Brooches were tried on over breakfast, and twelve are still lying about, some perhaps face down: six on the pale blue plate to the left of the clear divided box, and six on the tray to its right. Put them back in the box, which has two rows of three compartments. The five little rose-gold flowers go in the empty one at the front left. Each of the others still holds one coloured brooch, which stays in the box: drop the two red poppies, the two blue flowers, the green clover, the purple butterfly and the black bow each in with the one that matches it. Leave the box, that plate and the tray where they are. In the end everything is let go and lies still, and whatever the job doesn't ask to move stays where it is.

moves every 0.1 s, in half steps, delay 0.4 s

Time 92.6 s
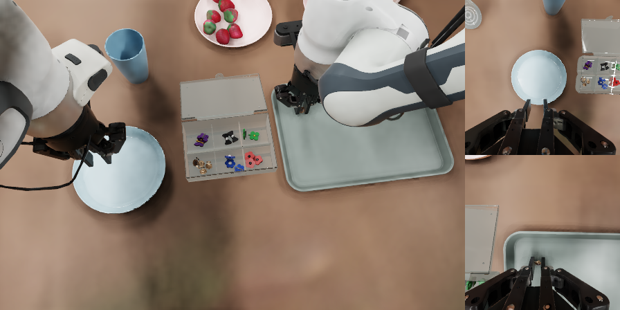C569 R538686350500600500599500514015e612547291 L446651308500600500599500515027e400517220

R432444447
R398470428
R372490419
R352502411494502498490
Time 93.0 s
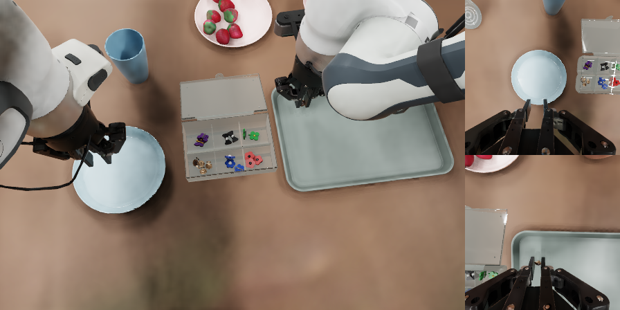C569 R537678350499600502599501514015e614543288 L446651308500600500599500515027e400517220

R339514414494502498490
R337522420494502498490
R339528427
R357530442
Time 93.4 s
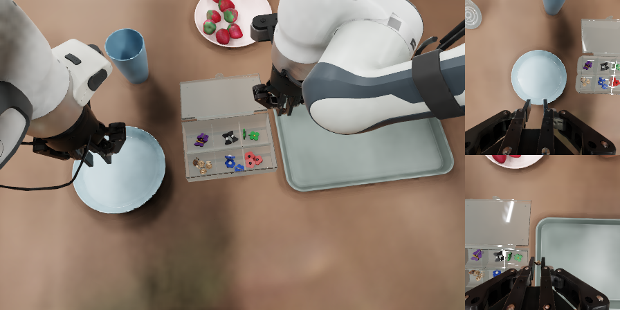C569 R524670339499600502599501514015e610542283 L446651308500600500599500515027e400517220

R372528453496502499490
R404532473
R430536487
R457548500
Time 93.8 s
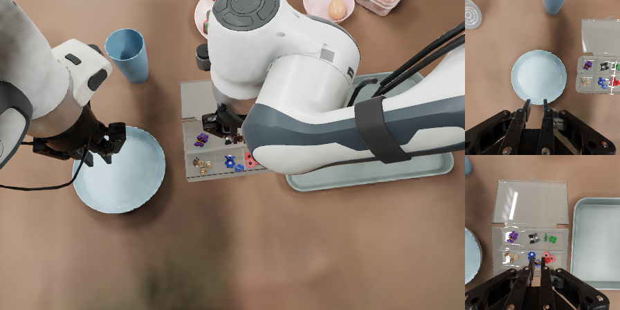C569 R502669324499600501599500513015e601548279 L446651308500600500599500515027e400517220

R475558507
R485560508
R488558508
R489548506
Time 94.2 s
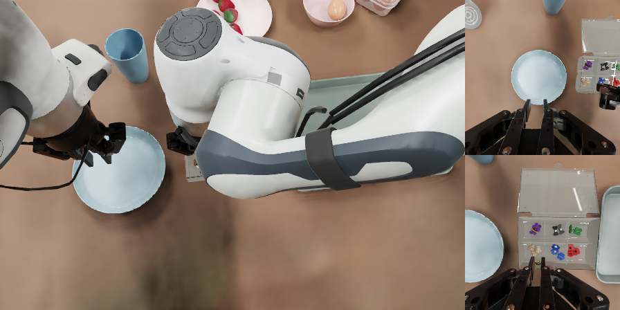C569 R489671317499600501599501513015e593556277 L446651308500600500599500515027e400517220

R488540508
R486530507
R485522508
R485518508
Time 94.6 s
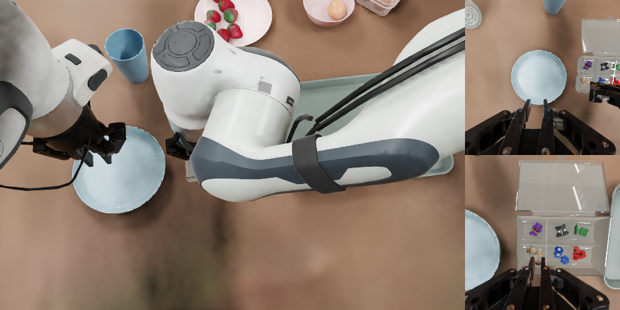C569 R488677317500600500599500513015e591561278 L446651308500600500599500515027e400517220

R485518508
R486520507
R486520507
R489520506
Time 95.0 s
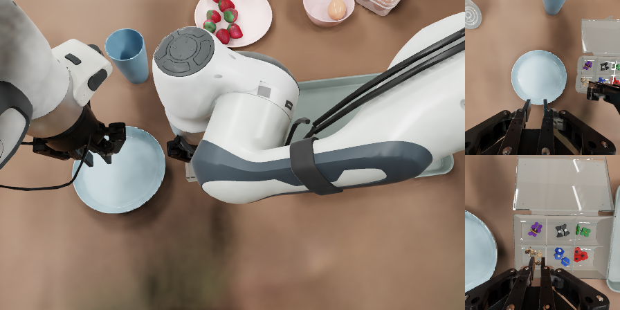C569 R488679317500600499599500513015e591562279 L446651308500600500599500515027e400517220

R490514505
R493508502
R496500502
R498496499
R501494498
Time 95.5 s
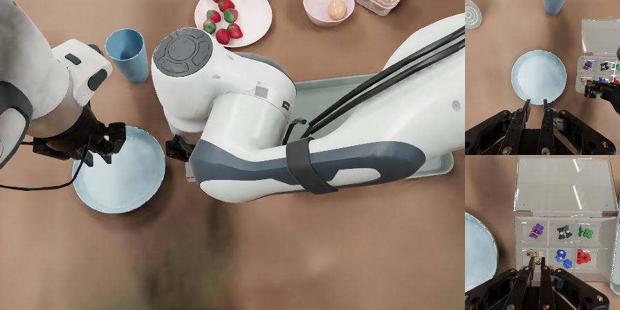C569 R487681318500600499599500512015e590564279 L446651308500600500599500515027e400517220

R504496498
R506496500
R506498500
R506498500
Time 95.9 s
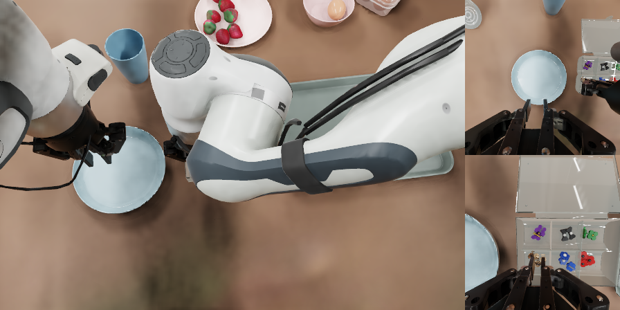C569 R486682318500600499599501512015e589566279 L446651308500600500599500515027e400517220

R506498500
R505498497
R505498497
R505498497501500498514
R507498498501500498506
R508488497501500498506
R511478496
R512452495
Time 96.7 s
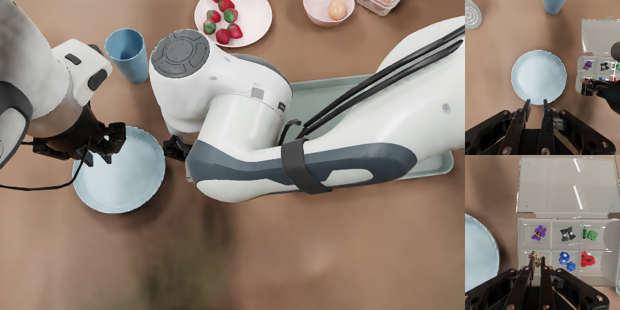C569 R486682319500600500599501512015e589565279 L446651308500600500599500515027e400517220

R515430495
R518406494
R522392493
R545388491
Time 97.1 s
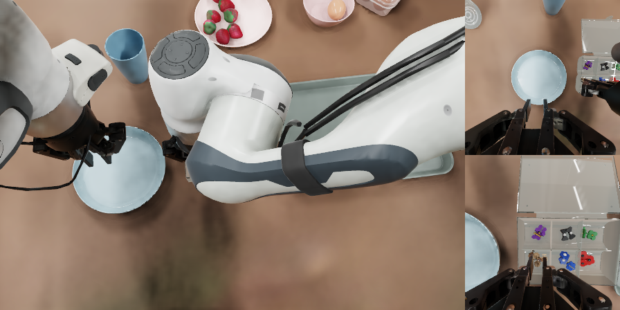C569 R486681318500600500599500512020e589564279 L446651308500600500599500515027e400517220

R566390491
R604406490
R634420489493500499500
R663448485492498501500
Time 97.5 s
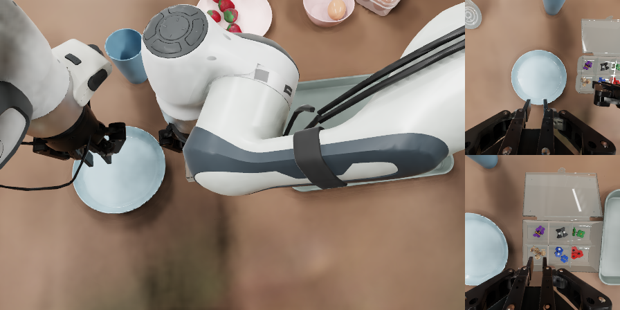C569 R487668319500600502599500513020e593557277 L446651308500600500599500515027e400517220

R677468479492498503500
R684484474492498506500
R686492468492498506500
R671494468492498506500
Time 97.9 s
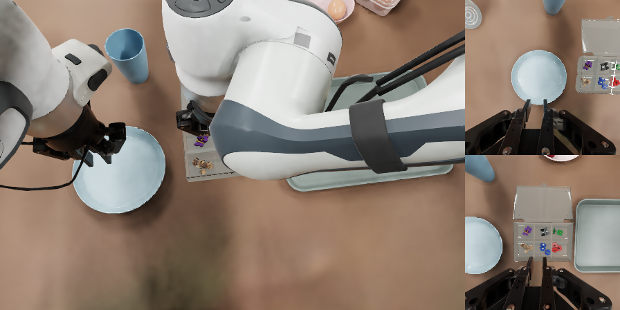C569 R499654321502600504599498512020e602544274 L446651308500600500599500515027e400517220

R655492470493500508500
R619490473493500508500
R590490475496500507500
R550490479496500507500
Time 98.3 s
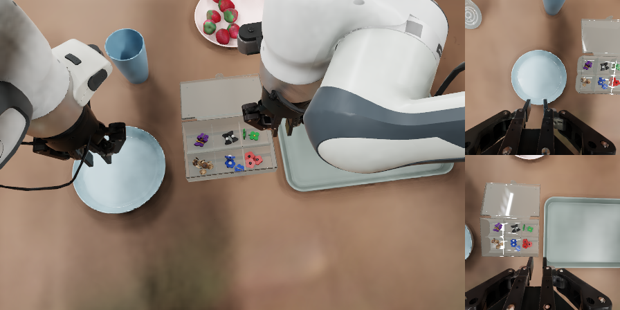C569 R526652321503600502599497514020e617530269 L446651308500600500599500515027e400517220

R517492483496500507500
R498492487495500509500
R489494491495500509500
R488494492495500509500
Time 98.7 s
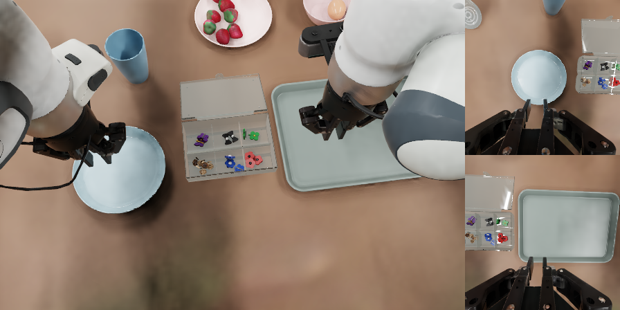C569 R545652320504600501599496514020e628522263 L446651308500600500599500515027e400517220

R490494494496500507500
R491494495498500506500
R495494496
R497496495
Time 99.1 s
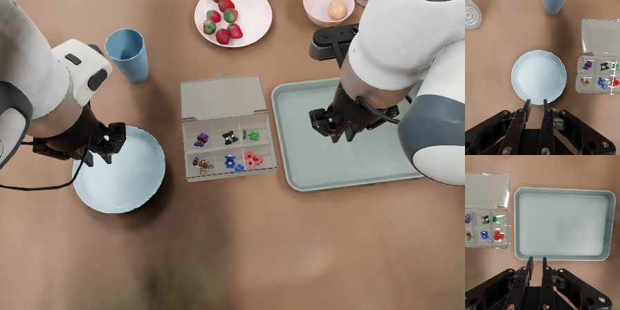C569 R548651318503600501599497514020e631521262 L446651308500600500599500515027e400517220

R498498496
hold
hold
hold
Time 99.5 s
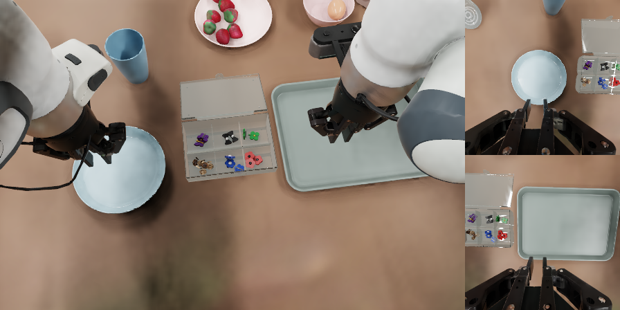C569 R546651318500600500599500514020e631521262 L446651308500600500599500515027e400517220

hold
hold
hold
hold
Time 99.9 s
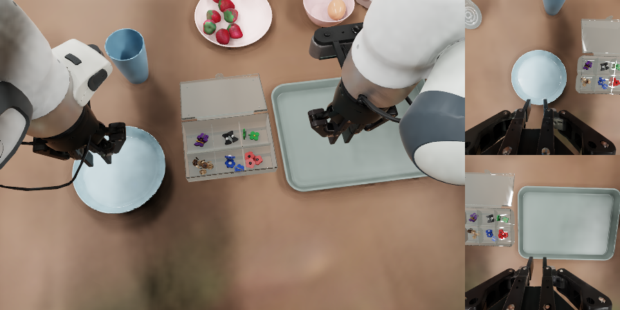C569 R546651318500600500599500514020e631521261 L446651308500600500599500515027e400517220

hold
hold
hold
hold
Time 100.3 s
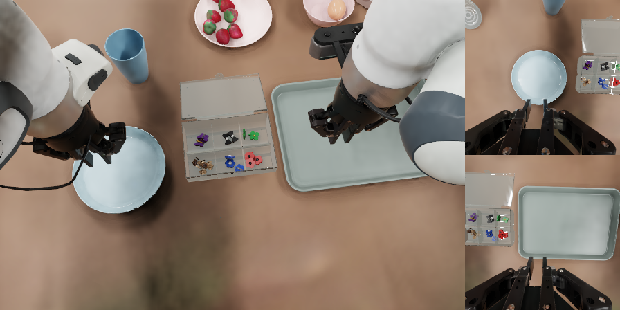C569 R546651318500600500599500514020e631521261 L446651308500600500599500515027e400517220

hold
hold
hold
hold
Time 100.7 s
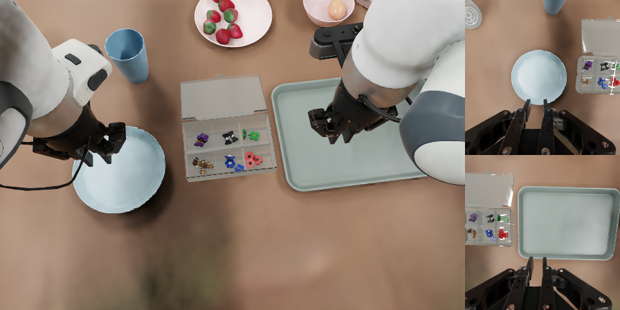C569 R546651318500600500599500514020e631521261 L446651308500600500599500515027e400517220

done
